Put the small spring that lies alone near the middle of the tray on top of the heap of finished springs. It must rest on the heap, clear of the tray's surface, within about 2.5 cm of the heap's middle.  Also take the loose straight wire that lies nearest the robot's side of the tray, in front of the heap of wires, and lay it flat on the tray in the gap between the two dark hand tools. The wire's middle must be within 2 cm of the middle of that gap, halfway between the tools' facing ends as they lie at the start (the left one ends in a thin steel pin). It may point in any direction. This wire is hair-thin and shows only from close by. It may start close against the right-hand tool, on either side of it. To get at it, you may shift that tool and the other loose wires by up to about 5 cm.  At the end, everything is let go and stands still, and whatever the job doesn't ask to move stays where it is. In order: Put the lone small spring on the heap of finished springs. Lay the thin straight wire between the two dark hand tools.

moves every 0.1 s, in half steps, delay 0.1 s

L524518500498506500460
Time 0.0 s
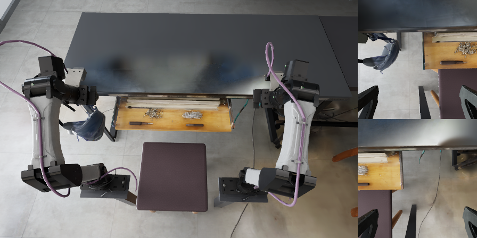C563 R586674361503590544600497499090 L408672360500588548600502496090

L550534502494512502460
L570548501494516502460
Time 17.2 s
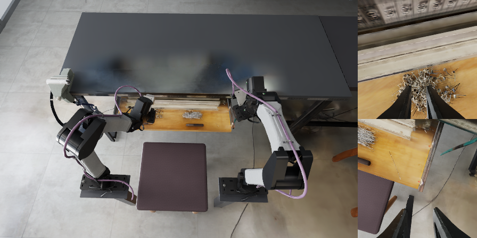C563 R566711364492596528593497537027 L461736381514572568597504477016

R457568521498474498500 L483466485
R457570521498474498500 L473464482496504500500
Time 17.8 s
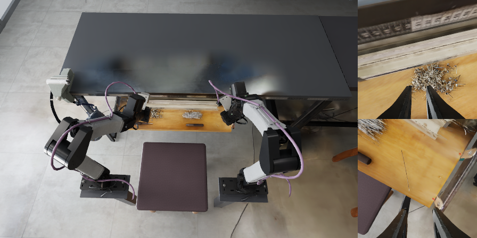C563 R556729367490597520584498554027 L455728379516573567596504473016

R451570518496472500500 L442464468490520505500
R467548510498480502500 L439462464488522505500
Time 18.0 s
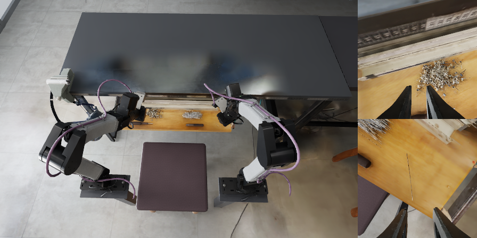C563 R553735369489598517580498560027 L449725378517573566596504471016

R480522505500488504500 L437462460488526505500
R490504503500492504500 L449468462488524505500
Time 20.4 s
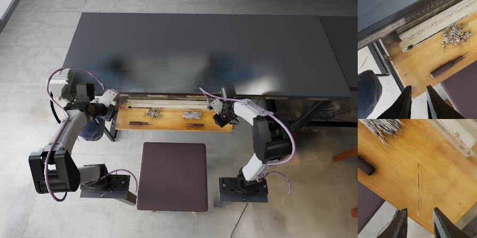C563 R550737369486598517577500564027 L424710369528581552586503448016

hold
hold
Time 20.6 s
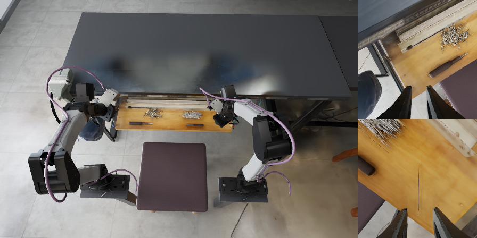C563 R550737369486598517577500564027 L425710369529581551585503448016

hold
hold
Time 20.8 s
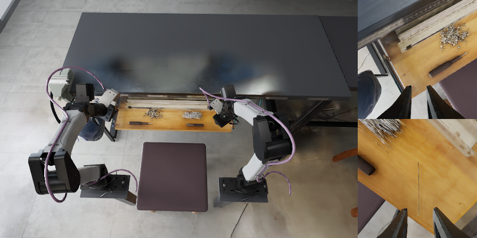C563 R550737369486598517577500564027 L425710369529581551585502448016

R495512508496500494491
R489522513491500493491
R487524519491502491495
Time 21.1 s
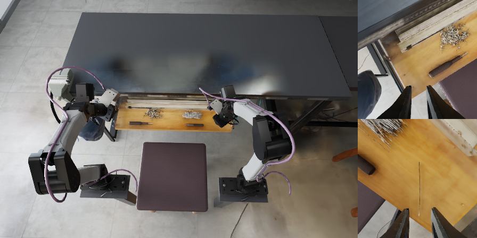C563 R549740368487598513576501565018 L424710369529581551585502448016

R490516525495502492500
R494506527502504494500
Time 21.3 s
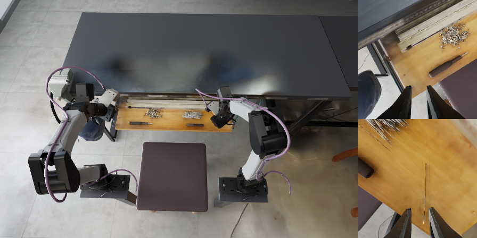C563 R548743369489599510576502565018 L424710369529581551585503448016

R498502522
R499504520
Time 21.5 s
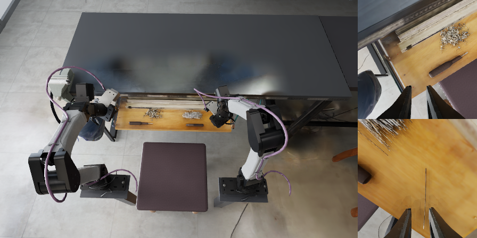C563 R548744369491599509576501565018 L424710369529581551585502448016

R499506520
R499504520506502500500
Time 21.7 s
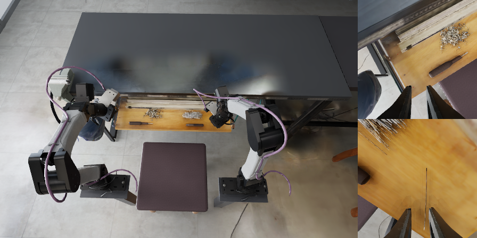C563 R548744369491599508576501565018 L424710369529581551585503448016

R499508520506502500500
R499510518
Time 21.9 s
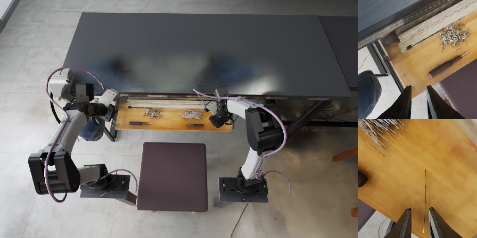C563 R548745370491599509576501565018 L424710369529581551585503448016

R499510514
R501508512
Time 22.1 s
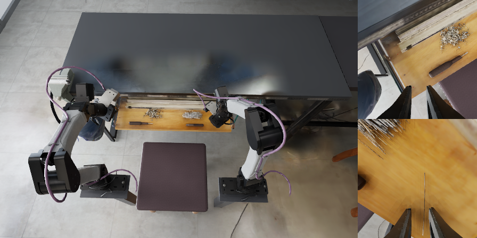C563 R547746370491599509576501565018 L424710369529581551585503448016

R501504510
R503502510
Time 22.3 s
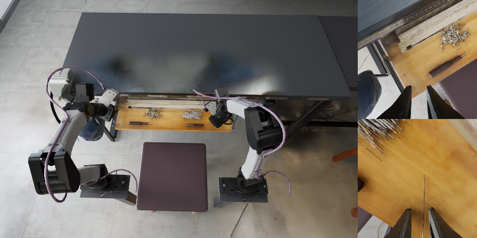C563 R547746370491599510576501565018 L424710369529581551585503448016

R503502508
R503504508
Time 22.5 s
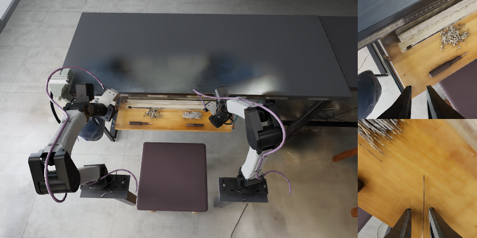C563 R547746371491599510576500565018 L424710369529581551585503448016

R503502508
R500502506
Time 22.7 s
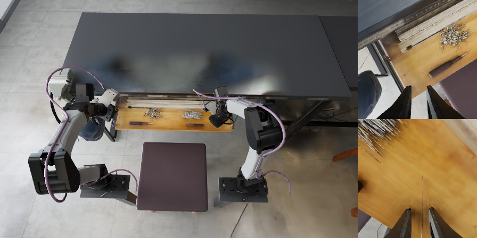C563 R547746371491599511576500565018 L424710369529581551585503448016

hold
hold
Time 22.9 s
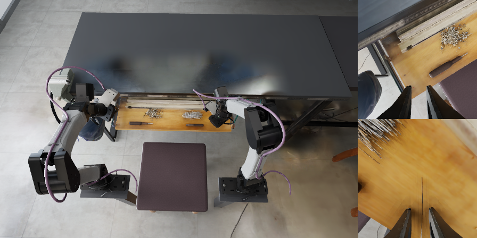C563 R547746371491599511576500565018 L424710369529581551585503448016

hold
R500504502
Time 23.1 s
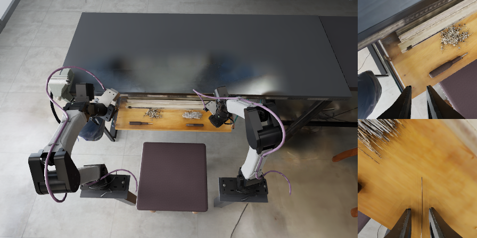C563 R547746371491599511576500564018 L424710369529581551585503448016

R500506500
R500506500
R500506500
R500506500
R500506500
R500506500
R500506500
R500506498
R500506498
R500506498
R500506498
R502506498
R502506498
R502506496
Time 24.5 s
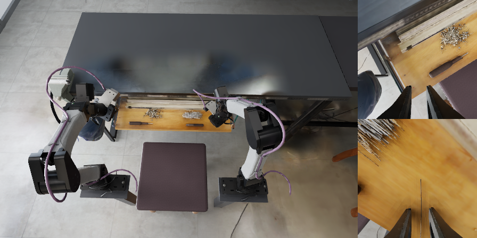C563 R547746372491599512576500564018 L424710369529581551585503448016

R500504496498500500495
R500502496498500500495
R502502496498500500494
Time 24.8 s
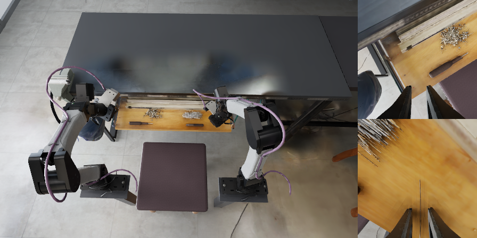C563 R547746372491599512577499564014 L424710369529581551585503448016

R502502496498500500495
R502504494498500498495
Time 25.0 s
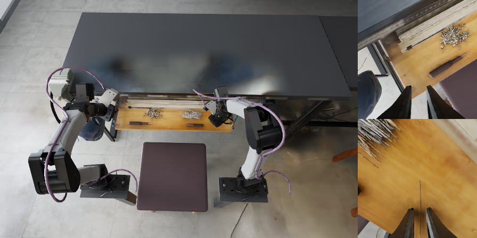C563 R547746372490599512576499564010 L424710369529581551585503448016

R501504492496500498495
R503504492496500498495
